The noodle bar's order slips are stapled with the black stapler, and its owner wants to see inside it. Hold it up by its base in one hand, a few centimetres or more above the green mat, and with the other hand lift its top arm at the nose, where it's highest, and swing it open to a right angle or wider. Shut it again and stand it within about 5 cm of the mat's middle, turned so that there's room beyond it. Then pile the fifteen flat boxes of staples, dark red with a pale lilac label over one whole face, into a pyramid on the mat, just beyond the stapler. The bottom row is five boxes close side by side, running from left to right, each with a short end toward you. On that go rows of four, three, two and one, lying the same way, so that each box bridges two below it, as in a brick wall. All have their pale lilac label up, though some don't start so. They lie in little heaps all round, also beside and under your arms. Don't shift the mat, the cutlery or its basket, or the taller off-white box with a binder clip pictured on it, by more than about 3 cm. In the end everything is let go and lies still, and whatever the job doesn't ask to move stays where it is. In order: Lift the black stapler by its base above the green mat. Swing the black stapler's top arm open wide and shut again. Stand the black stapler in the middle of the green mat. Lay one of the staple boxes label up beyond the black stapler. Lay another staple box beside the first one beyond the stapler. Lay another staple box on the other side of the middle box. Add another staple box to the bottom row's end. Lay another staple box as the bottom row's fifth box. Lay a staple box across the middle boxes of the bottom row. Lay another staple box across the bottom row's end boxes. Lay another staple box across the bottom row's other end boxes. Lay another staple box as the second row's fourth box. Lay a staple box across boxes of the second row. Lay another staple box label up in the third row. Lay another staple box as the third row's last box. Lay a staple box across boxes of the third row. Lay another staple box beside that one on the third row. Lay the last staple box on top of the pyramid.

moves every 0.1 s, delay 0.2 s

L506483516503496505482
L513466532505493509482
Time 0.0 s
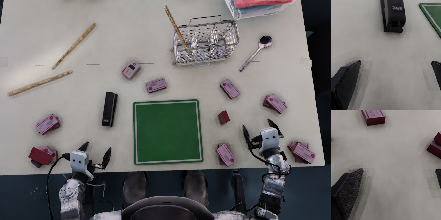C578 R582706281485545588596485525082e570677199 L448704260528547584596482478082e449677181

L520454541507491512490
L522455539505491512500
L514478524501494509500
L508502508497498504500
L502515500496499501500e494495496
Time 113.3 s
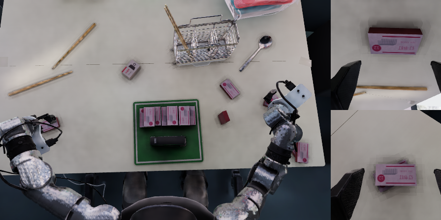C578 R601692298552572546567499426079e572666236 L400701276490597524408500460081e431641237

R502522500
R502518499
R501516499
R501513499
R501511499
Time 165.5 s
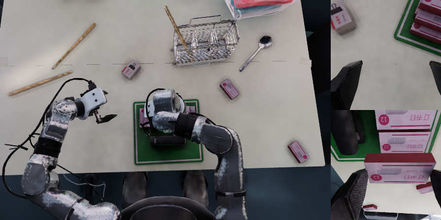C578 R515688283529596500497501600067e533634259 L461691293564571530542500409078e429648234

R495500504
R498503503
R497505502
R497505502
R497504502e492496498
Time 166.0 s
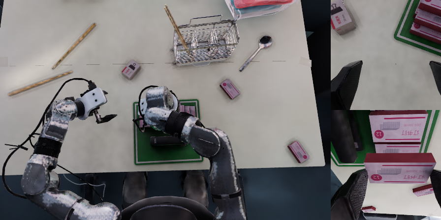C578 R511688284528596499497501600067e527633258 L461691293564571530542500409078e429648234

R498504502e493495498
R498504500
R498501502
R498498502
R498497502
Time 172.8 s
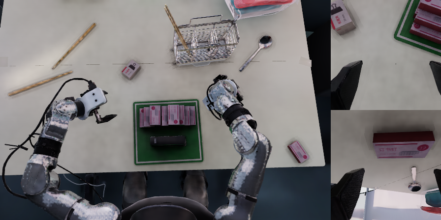C578 R563701310544583534441499581079e552638257 L461691293564571530542500409078e429648234

R501498502
R501498501
hold
hold
hold
hold
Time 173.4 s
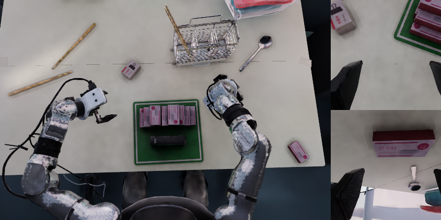C578 R564701311545583534441499581079e552639257 L461691293564571530542500409078e429648234

R499506502
R499512503501500499500
R500515503
R501513503501500499500
R501510503
R500509502
R501509500
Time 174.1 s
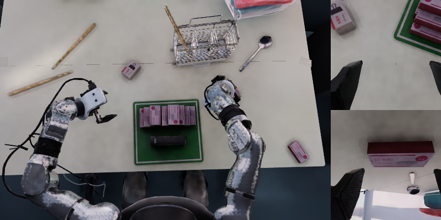C578 R563705312546582535440499580079e550643258 L461691293564571530542500409078e429648234

R501509500
R501509500
R500506500
R501503500
R500502499
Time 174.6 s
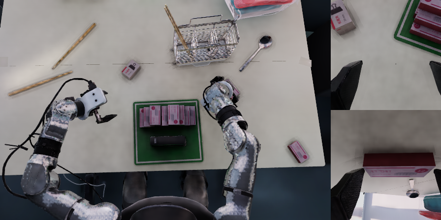C578 R563708312546581536440499580079e549646258 L461691293564571530542500409078e429648234

R500503499
R500503499
R500502499
hold
hold
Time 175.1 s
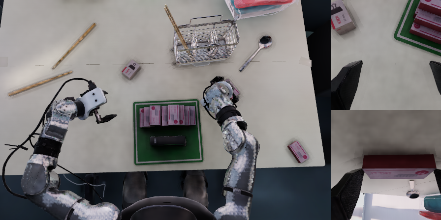C578 R563709312546581536440499580079e548647258 L461691293564571530542500409078e429648234

R500501499
hold
hold
hold
R501500500500500499477
R501500500500500499477
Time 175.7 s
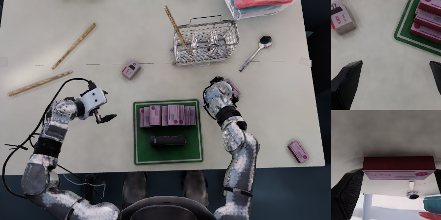C578 R563709312546582535440499580079e548647258 L461691293564571530542500409078e429648234

R501500500500500500486
R501500500500500500489
R501500500500500500489
R501500500500500500489
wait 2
R500491499
R500481499
R492480498500491500490
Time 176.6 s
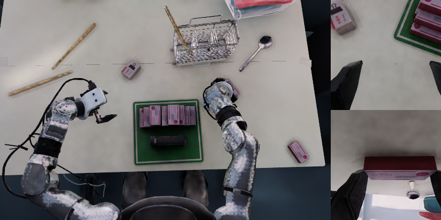C578 R563709312546581536440499580068e548647258 L461691293564571530542500409078e429648234

R483486496500483500490
R477492493500477499490
R474493493500476499490
R474493493500476500490
R474493493500476500490
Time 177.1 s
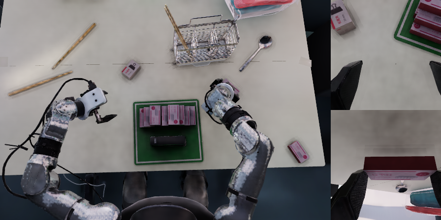C578 R560703310539582543427499568068e553637257 L461691293564571530542500409078e429648234

R474492493500475500490
R474492493500475500490
R474492492500475500490e512491492
R473493491499475500490e512494492
R471490493500475501490
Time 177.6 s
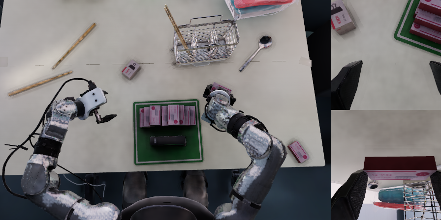C578 R551699307523581553408499540068e557630254 L461691293564571530542500409078e429648234

R469491493500474501490
R470490494501474501490
R472491492500474500490
R473491491500475500490
R473491491500475500490
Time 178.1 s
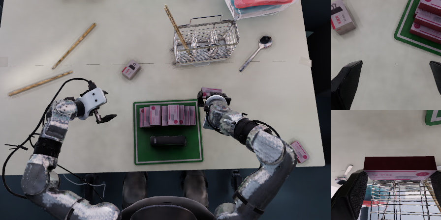C578 R542696304503582558400499506068e561627251 L461691293564571530542500409078e429648234

R473492490500475500490e505497495
R473492490499475500490e505498496
R473490491500475501490
R471490491500474501490
R472489493501475501490
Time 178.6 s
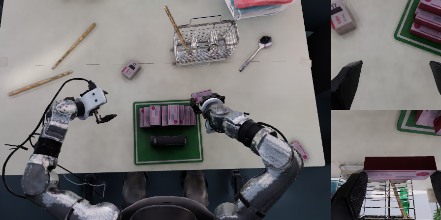C578 R533693300483582554404499471068e563624249 L461691293564571530542500409078e429648234

R472491492501475501490
R472493492501475501490
R473493492501475501490
R473494492501475500490
R474493492501475500490
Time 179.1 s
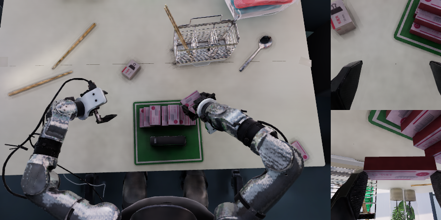C578 R524690297464582544420498440068e561622249 L461691293564571530542500409078e429648234

R474494491501475500490
R474493492501475501490
R473493491501475501490
R473492493502476502490
R473492492502476502490
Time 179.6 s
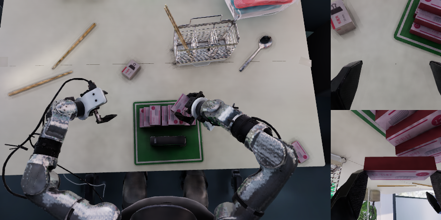C578 R515690293452583528446497416068e558622251 L461691293564571530542500409078e429648234

R473491493502475502490
R473492492501475501490
R473492492501475502490
R475493492501476502490e489508507
R477493493501478502490
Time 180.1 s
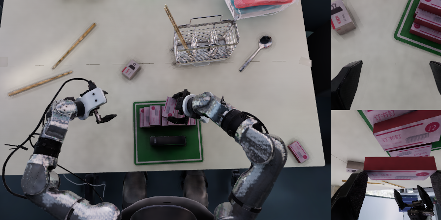C578 R505688289444583509478497402068e553622253 L461691293564571530542500409078e429648234

R481493495502484502490
R487497497502491502490
R493503498501496502490
R495506498500498502490
R495505499
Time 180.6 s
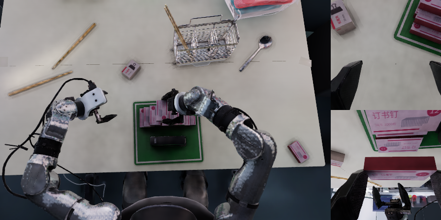C578 R500688287443582497501497400068e549625256 L461691293564571530542500409078e429648234

R495505500
R496505500
R496504500
R495501500
R494499499
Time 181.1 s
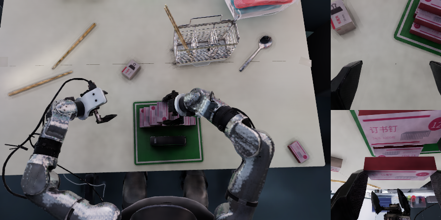C578 R500691287443582496501496400068e549627256 L461691293564571530542500409078e429648234

R494497499
R494497499
R495497498
R495497499
R495497499
R496498499
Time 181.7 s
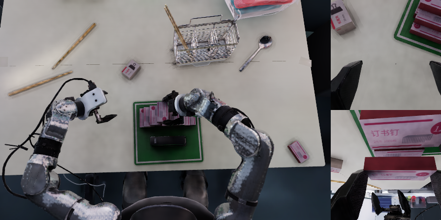C578 R500692287443582496502496400068e549628257 L461691293564571530542500409078e429648234

R497499499
R499499500
hold
hold
R498505498502500499490
